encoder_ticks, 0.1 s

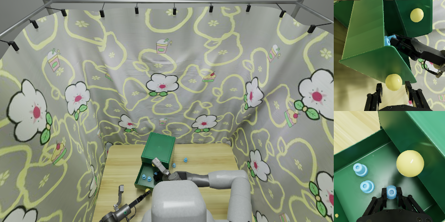R joints 63 25 -98 -106 93 25 -45, 390 93 124, 48 47 -74, 70 -71 0, 18. L joints 45 33 -5 -110 -80 31 -31, 272 145 116, 62 -76 -21, -9 -33 94, 45. Camera -81 47 1257, 68 -3 -73, -3 -100 1
2760,2338,932,841,3105,2337,1531,18,2555,2421,1994,801,1134,2402,1693,45

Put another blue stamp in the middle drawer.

2745,2336,942,842,3099,2341,1523,30,2555,2421,1994,801,1134,2402,1693,46
